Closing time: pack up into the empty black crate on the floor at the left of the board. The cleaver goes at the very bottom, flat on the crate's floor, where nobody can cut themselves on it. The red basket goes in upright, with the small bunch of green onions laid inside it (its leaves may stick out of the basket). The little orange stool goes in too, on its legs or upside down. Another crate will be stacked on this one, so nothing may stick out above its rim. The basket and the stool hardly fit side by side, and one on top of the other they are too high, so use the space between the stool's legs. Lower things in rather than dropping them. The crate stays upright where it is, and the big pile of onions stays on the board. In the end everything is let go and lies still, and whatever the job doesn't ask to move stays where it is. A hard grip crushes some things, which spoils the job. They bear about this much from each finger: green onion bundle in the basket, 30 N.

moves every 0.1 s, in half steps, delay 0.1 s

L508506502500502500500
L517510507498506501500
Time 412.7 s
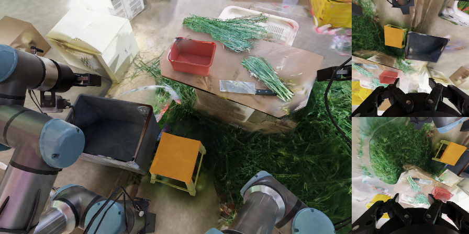C563 R592634342502587549400502501087 L414635351504587548400501507088

L537522514497512504467
L554534521496518505467
L586554533493528508467
L610570543492538511490
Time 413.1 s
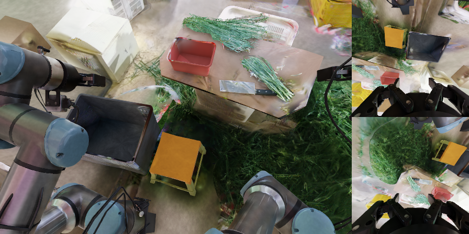C563 R592634342502587549400502501087 L418638352505588547401500511082

L638588553491548514479
L659600560490554515493
L673610564488558516500
L683616565486562517500
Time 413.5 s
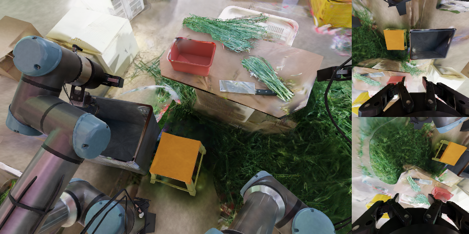C563 R592634342502587549400502501087 L433647358509590543404496528055

L683616565486562517500
L680614565486560517500
L680614565489560517500
L684614567489562517500
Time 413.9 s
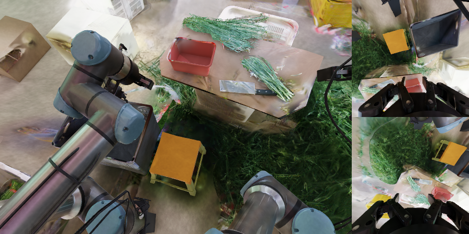C563 R592634342502587549400502501087 L454661366512593535415492552055

L686614568489562517500
L689616569486564517500
L689618569486564517500
L690620571486564517500
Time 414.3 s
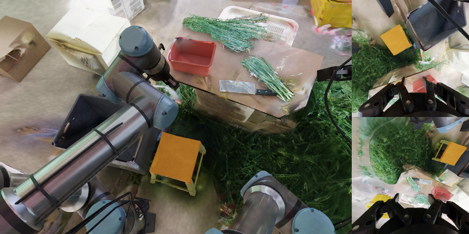C563 R592634342502587549400502501087 L476674374513595527432489572055

L685618569486562517500
L681614566488560516500
L681612566488560516500
L684612564488560516500
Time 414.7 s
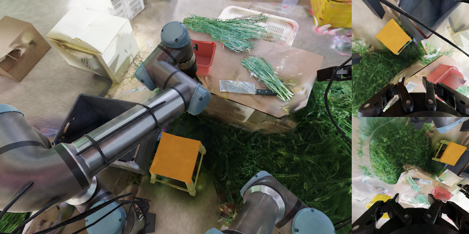C563 R592634342502587549400502501087 L498688383512598518453490588055

L686608559488560516500
L689606553488558516500
L686594543488554516500
L684586535490552515500
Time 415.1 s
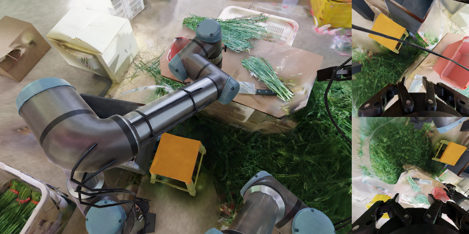C563 R592634342502587549400502501087 L520701390509599510477492597055

L686578525490548515500
L688572520491548512500
L685568514491544512500
L681568512492540511500
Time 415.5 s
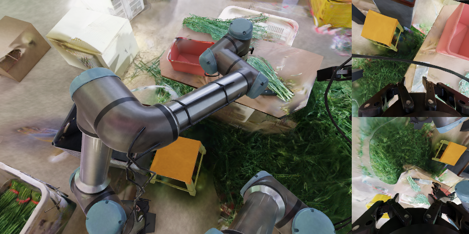C563 R592634342502587549400502501087 L542710394505600505498495600055

L663566512491534509500
L647566512493528508500
L617560510494520506500
L592554510497514504500
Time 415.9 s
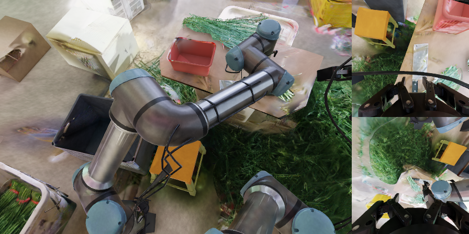C563 R592634342502587549400502501087 L562718396501600501513499599055

L564542509499508503500
L544532506
L527522504
L515514503
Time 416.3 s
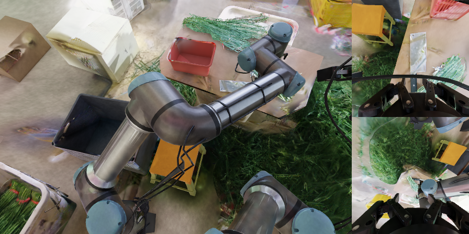C563 R592634342502587549400502501087 L571723397500600500517500599055

L508510502
L505506502
L503504501
hold
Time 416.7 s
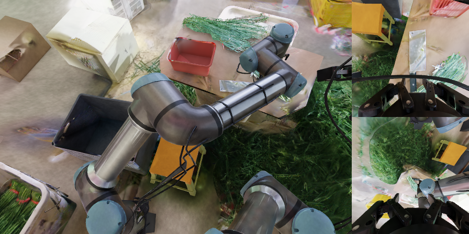C563 R592634342502587549400502501087 L572724397500600500517500598055

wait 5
L497508499
L497514499498502501500
L495532498
L493548499
L493556499
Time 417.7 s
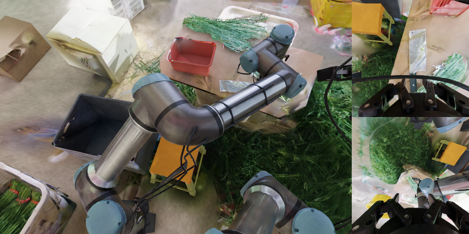C563 R592634342502587549400502501087 L573726397499600500518500598055

L493560499
L495550498
L497540499
L497528499499502498460
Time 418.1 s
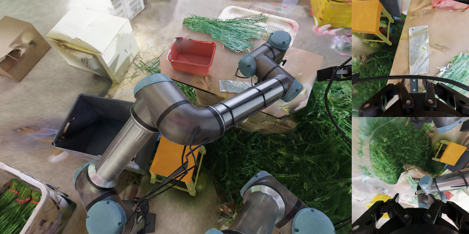C563 R592634342502587549400502501087 L572732397499600500518500598055

L498518501499502498460
L498510501499502498460
L498506501
L498504501500500500460
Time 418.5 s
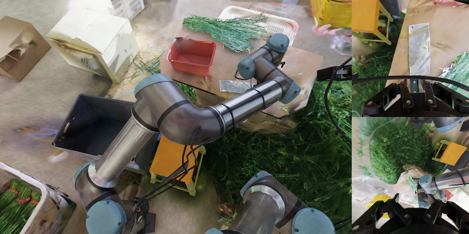C563 R592634342502587549400502501087 L572735397500600500519500598037

L498502501500500500470
L497502499500500500473
L497502499500500500473
L497502499500500500473
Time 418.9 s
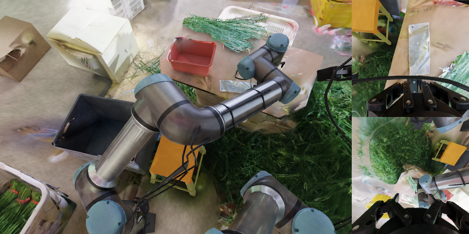C563 R592634342502587549400502501087 L572735397500600500519500598027

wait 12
L496500500
L491498500
L479488502
L469478505
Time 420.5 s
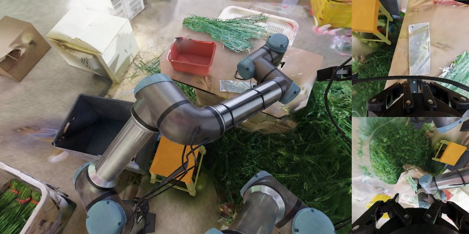C563 R592634342502587549400502501087 L572735397500600500519500598027

L447458508498498501490
L433436511500496500490
L411418507500488500490
L392410501500480500490
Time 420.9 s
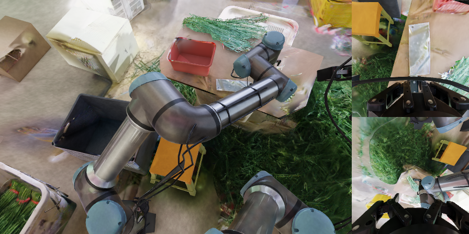C563 R592634342502587549400502501087 L566732397500600499518501598027

L360412493500466500490
L333414485500454500490
L308424481500444500490
L293430477500436500490
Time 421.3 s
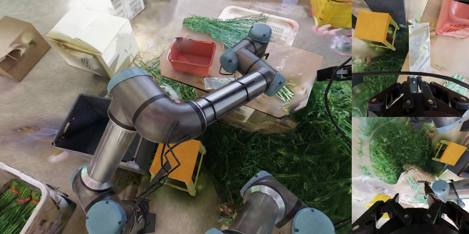C563 R592634342502587549400502501087 L551722397499600499507501600027

L283446476502426499490
L277458477502420499490
L273474479502412499490
L269484481502408499490
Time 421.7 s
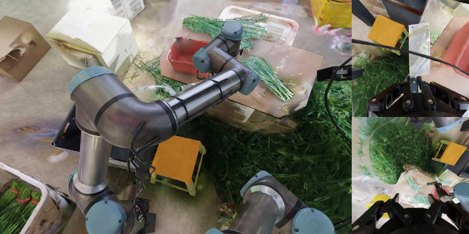C563 R592634342502587549400502501087 L526715394499600499478501597027

L269492483500404500490
L269496483500402500490
L269498483501402502490
L269500483501400502490
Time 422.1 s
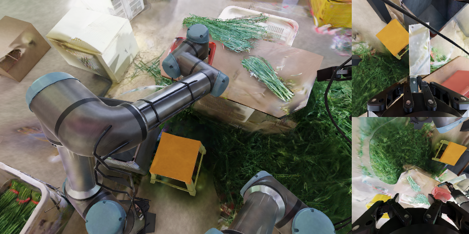C563 R592634342502587549400502501087 L498714393500600499442501581027

L276500484503404501490
L279500485503406501490
L279500485502406499490
L276502484502404499490
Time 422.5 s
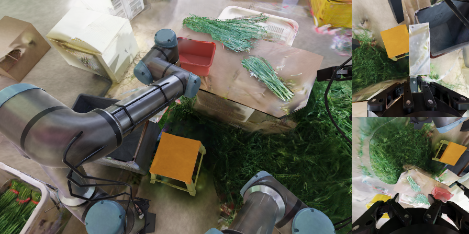C563 R592634342502587549400502501087 L471715391499600499415500552027

L274506485502404499490
L273510483502404499490
L273518483500408500490
L273526483500410500490
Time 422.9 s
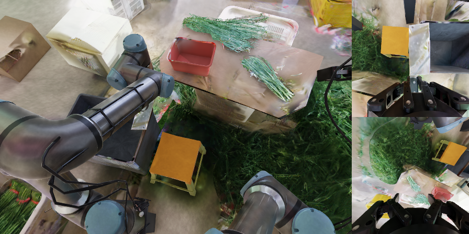C563 R592634342502587549400502501087 L444716389500600499401500515027

L271532484501412502490
L271536484501414502490
L271538484503414501490
L270542482501416502490
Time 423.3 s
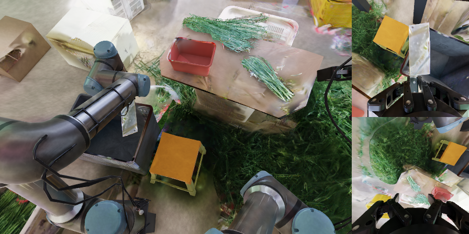C563 R592634342502587549400502501087 L417720388500600499402499478027

L270542482500416500490
L270542482500416500490
L276540484500418500490
L281538486503420501490
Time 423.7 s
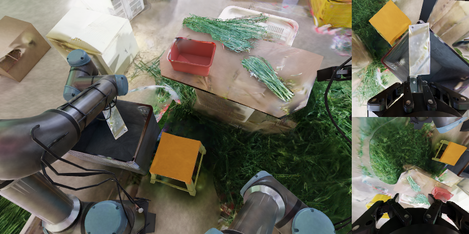C563 R592634342502587549400502501087 L389725386500600499416499446027

L291546487503420501490
L300556487503420501490
L331586489501424502490
L361614491501426502490
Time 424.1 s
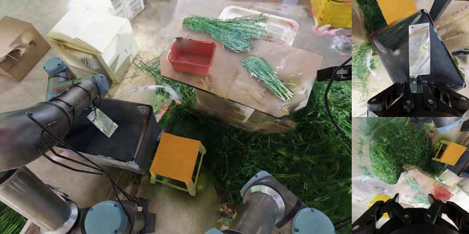C563 R592634342502587549400502501087 L364731384500600499438499422027

L405652492500434500490
L441680495500440500490
L467702497500452500490
L484716495500462500490
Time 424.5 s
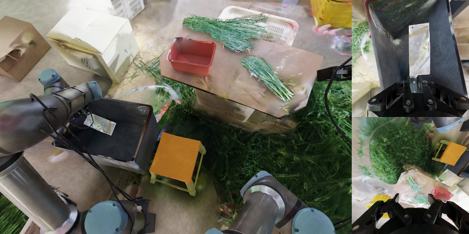C563 R592634342502587549400502501087 L351747384499600499462499407027

L493724495500474500490
L497726495500484500490
L498728496500492500490
L498728496
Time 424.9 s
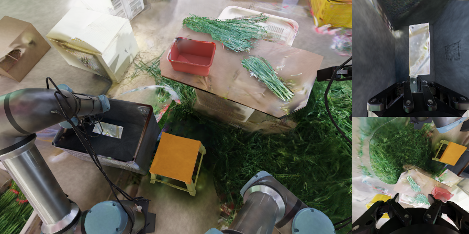C563 R592634342502587549400502501087 L350774383500600499474499403027

L499714498
L499702498
L499676498
L499656498
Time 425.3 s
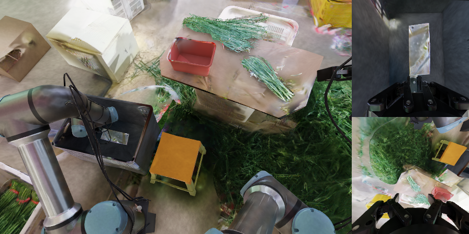C563 R592634342502587549400502501087 L350800383500600499475499403027

L497622499
L497596499
L498568501
L498546501
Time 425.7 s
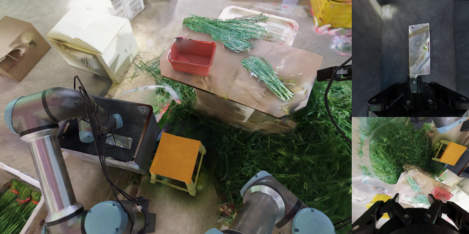C563 R592634342502587549400502501087 L349816383500600499475499403027

L499528503503500501523
L499516503503500501523
L499508503502500499523
L499502503500500500523
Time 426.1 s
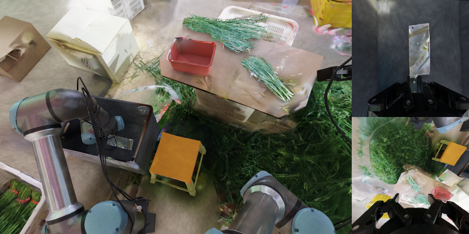C563 R592634342502587549400502501087 L349821382500600499475499403028

L499500503500500500521
hold
hold
hold
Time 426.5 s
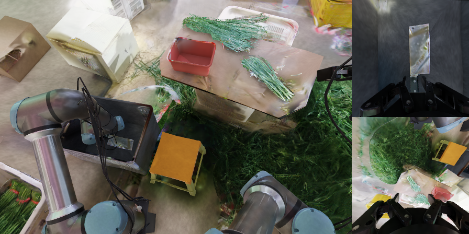C563 R592634342502587549400502501087 L349821383500600499475499403050

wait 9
L500492500
L500484500
L500458500
L500434500
L500394500
L500360500
L500326500
